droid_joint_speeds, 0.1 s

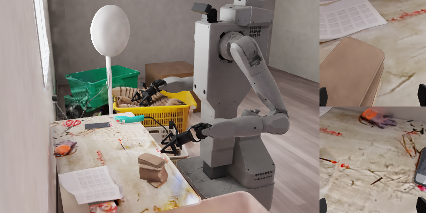R joints 33 -19 -17 122 -16 -22 25, 431 -328 182, 88 31 -37, 33 -94 0, 89. L joints -25 23 8 -117 12 26 23, 476 285 152, 82 -36 -44, -41 -91 -2, 89. Camera 1016 1697 919, -33 -88 -34, -94 35 0

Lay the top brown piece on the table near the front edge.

[0.07, -0.39, -0.29, -0.26, -0.21, 0.20, 0.59, 0.01, 0.28, 0.45, -0.06, 0.43, 0.11, -0.24, 0.65, 0.01]
